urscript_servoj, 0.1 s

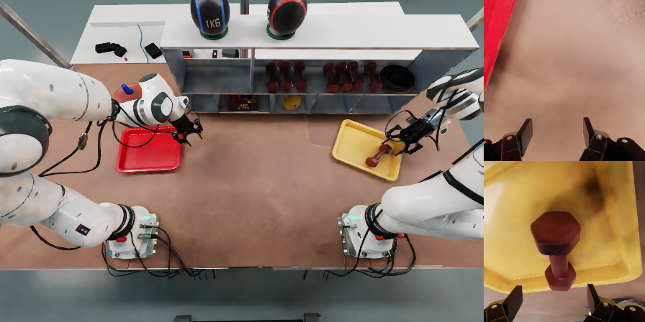R joints -18 24 -20 -123 22 102 -2, 326 -699 87, -38 56 -73, -77 -63 -8, 77. L joints -28 8 0 -140 -30 140 -36, 375 259 101, -21 -27 -94, 54 -83 12, 63. Camera -46 20 935, 35 1 -94, 0 -100 -1
servoj([-0.3099, 0.4192, -0.3492, -2.1554, 0.3780, 1.7864, -0.0436]) # right
rq_move(32) # right
servoj([-0.4941, 0.1423, -0.0075, -2.4370, -0.5231, 2.4460, -0.6236]) # left
rq_move(73) # left

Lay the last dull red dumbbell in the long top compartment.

servoj([-0.3076, 0.4651, -0.3272, -2.2000, 0.4101, 1.8697, -0.0717]) # right
rq_move(34) # right
